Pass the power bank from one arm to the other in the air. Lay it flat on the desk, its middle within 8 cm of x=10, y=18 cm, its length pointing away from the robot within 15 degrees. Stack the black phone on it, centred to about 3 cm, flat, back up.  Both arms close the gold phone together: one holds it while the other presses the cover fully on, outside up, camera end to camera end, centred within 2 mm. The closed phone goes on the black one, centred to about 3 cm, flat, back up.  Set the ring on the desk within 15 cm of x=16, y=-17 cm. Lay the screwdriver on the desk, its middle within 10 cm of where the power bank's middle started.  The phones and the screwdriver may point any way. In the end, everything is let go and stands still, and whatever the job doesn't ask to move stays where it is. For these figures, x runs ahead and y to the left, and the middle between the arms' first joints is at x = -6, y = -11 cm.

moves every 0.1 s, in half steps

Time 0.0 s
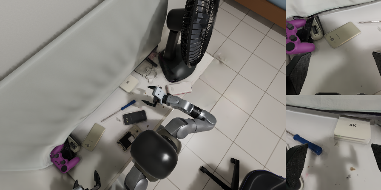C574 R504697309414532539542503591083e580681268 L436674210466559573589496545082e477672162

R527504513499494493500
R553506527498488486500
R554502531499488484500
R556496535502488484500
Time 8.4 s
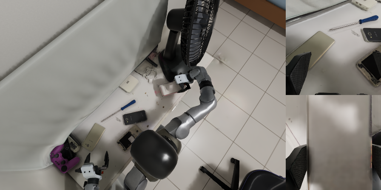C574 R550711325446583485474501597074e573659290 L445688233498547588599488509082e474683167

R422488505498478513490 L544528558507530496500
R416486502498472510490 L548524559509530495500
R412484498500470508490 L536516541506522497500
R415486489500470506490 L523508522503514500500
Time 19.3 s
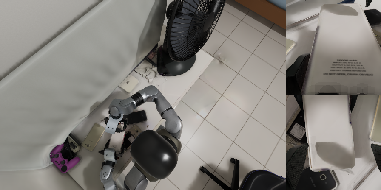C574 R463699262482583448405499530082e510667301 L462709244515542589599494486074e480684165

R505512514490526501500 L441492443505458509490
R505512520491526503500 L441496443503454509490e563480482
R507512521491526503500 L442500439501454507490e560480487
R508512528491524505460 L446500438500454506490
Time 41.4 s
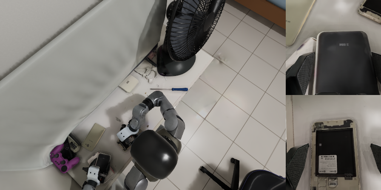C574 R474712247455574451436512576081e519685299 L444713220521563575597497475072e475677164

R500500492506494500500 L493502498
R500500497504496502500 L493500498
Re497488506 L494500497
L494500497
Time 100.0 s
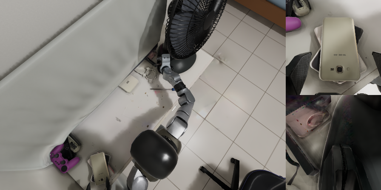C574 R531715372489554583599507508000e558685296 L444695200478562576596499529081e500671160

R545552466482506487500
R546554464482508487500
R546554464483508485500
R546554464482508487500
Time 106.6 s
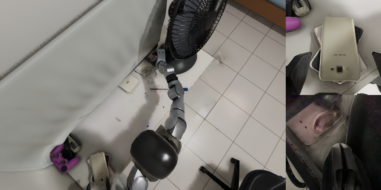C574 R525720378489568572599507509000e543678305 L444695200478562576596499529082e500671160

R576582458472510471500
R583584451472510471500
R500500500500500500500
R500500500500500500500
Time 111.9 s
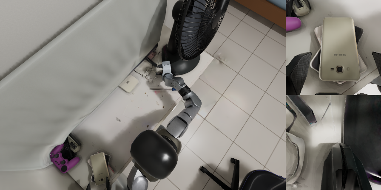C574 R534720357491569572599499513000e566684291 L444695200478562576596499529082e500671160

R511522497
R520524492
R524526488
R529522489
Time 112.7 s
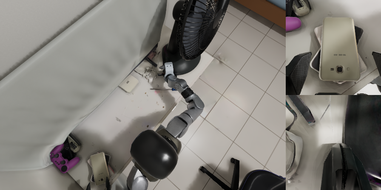C574 R536720357484565574598505517000e569684288 L444695200478562576596499529082e500671160

R553524483493508490500
R554524482493508490500
R554524482493508490500
R553524480493508490500
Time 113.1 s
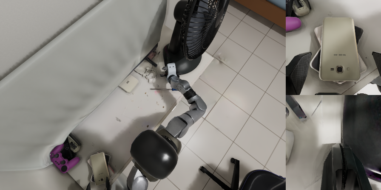C574 R540720355484565575598505517000e571683286 L444695200478562576596499529082e500671160

R554524482493508490500
R554524482493508490500
R554524482493508490500
R556524480493508490500
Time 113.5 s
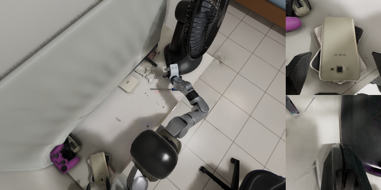C574 R543720354483564575598505518000e574682283 L444695200478562576596499529082e500671160

R556524480493510490500
R553524480493510490500
R550524483493510490500
R550524483492508488500
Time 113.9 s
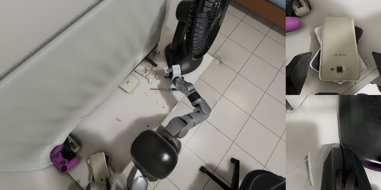C574 R546720352483564575598505517000e575681281 L444695200478562576596499529082e500671160

R550526483492508488500
R551526482492510488500
R546524484492510488500
R543526487490510490500
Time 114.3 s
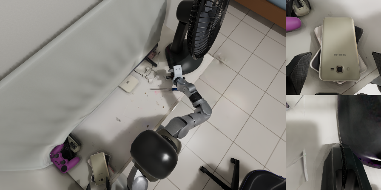C574 R548720352483564575598505518000e576681280 L444695200478562576596499529082e500671160

R540526487490510490500
R540526487492510491500
R540526487492510488500
R540526487492510488500
R540526487492510488500
R540526487492510488500
R527502488496512490500
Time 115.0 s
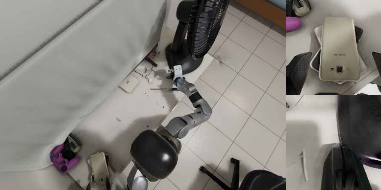C574 R548720352484564575598505517000e576681280 L444695200478562576596499529082e500671160

R514476489499514490500
R500452494506518494540
R484432507516518499540
R482424525528524501540
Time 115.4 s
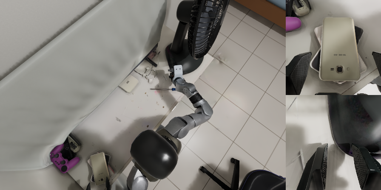C574 R550714350497563577600496506037e576681280 L444695200478562576596499529082e500671160

R482428533532528502540
R493434545535534502538
R500446547533534499523
R510454554533536497508
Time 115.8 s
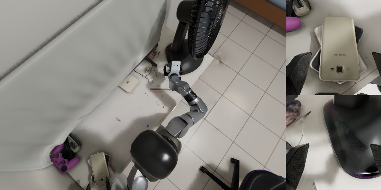C574 R547704358512547587599498487081e571684285 L444695200478562576596499529082e500671160

R517460558531538492500
R521466560527534491500
R521476554521528491500
R520480547519524491500
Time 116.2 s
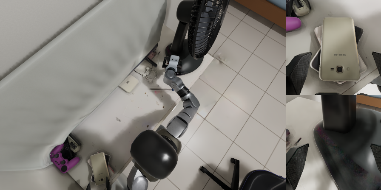C574 R549699368531534589595497468081e563687292 L444695200478562576596499529082e500671160

R513484529514514495500
R511486523511510495500
R506486524510508496500
R504486527510508499500
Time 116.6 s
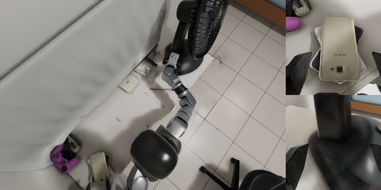C574 R550699372539529587592495461081e559687295 L444695200478562576596499529082e500671160

R505488523510506499500
R504488518509506497500
R501488518509506497500
R499488520509504497500
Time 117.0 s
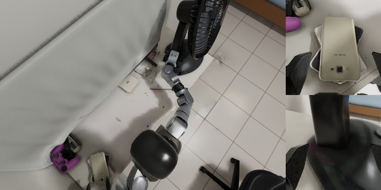C574 R552698375543526586590495456081e556687297 L444695200478562576596499529082e500671160

R501490518508504500500
R500490511506502500500
R496490507
R493490504506498500500
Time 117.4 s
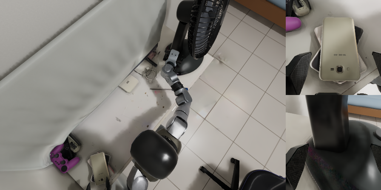C574 R553698376545525585589495454081e555686298 L444695200478562576596499529082e500671160

R493488504506498500500
R491488505506496500500
R490488504506496500500
R493488504
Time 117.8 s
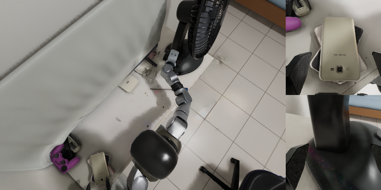C574 R552698377545524586589495455081e555686298 L444695200478562576596499529082e500671160

R494490503
R496494501
R499496501
hold
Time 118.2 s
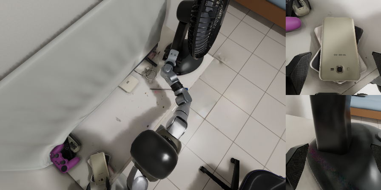C574 R551697377544523587590496456081e554686298 L444695200478562576596499529082e500671160

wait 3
R505496511501498501500
R509492524501496501500
R515490533500496503500
R516494534499494501500
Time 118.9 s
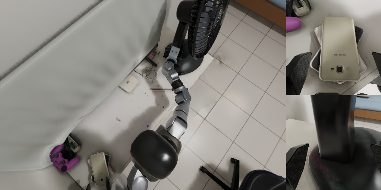C574 R552695382541523588591499458081e553684300 L444695200478562576596499529082e500671160

R518500533
R518504533
R514504520
R515506516
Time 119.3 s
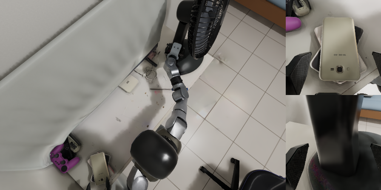C574 R554695387539523589592499460081e549681303 L444695200478562576596499529082e500671160

R512506516
R511504517
R511506509
R510504510
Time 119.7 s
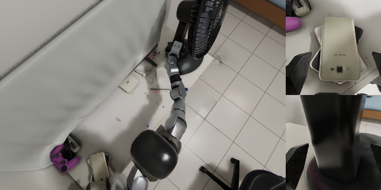C574 R555695389539524589592499460081e545678304 L444695200478562576596499529082e500671160

R507502513
R508502514
R511506509
R507508504
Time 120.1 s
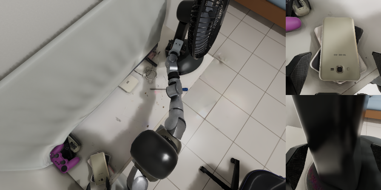C574 R557694392540524589591501459082e540674307 L444695200478562576596499529082e500671160

R503508500499496496500
R497506500
R493502501
R493500501
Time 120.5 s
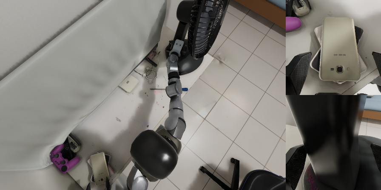C574 R557694392539523589592500460082e539674307 L444695200478562576596499529082e500671160

R493502501e491494503
R494504500e491494503
hold
hold
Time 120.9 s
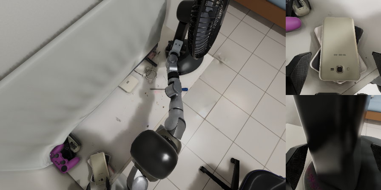C574 R557695392539523589592498460082e539673307 L444695200478562576596499529082e500671160

hold
hold
R500500500500500500460
R501500499500500500460
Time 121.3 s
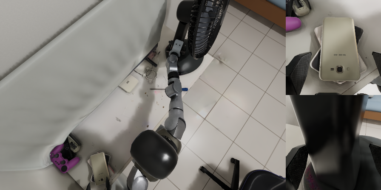C574 R557695392539523589592498460078e539673307 L444695200478562576596499529082e500671160

R497500500500500500463
R497498500500500500463
R497498500500500500463
hold
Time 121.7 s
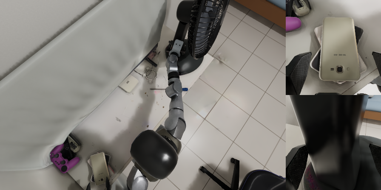C574 R557695391539523589592498460078e539673307 L444695200478562576596499529082e500671160

hold
hold
Re493496501
Re491496503
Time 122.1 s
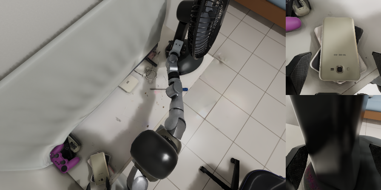C574 R557695391539523589592498460078e540674307 L444695200478562576596499529082e500671160

hold
hold
hold
hold
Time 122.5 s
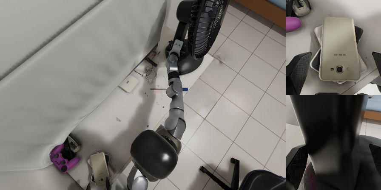C574 R557695391540523589591498460078e540674307 L444695200478562576596499529082e500671160

R494500494
R489500488
R482500484
R482502481497498503490
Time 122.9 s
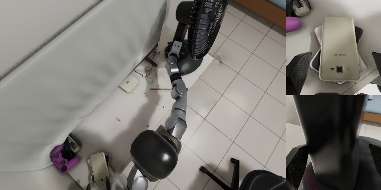C574 R556695389539522589592497461077e547676305 L444695200478562576596499529082e500671160

R479502481
R479502481498496504490
R479502481498496504490
R479502481498496507490
